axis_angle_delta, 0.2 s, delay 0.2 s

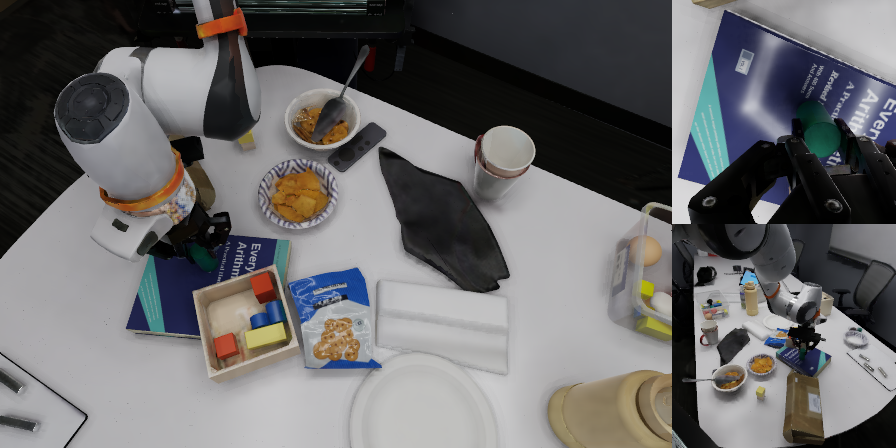R 653 -62 88, 0 0 -100, -29 96 0, 31. Camera 922 167 732, -45 -2 -89, -2 100 -1

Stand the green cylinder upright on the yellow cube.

position: -0.3 0.1 2.6; rotation: 0.82 0.57 0.00 0.3; gripper: 0.0
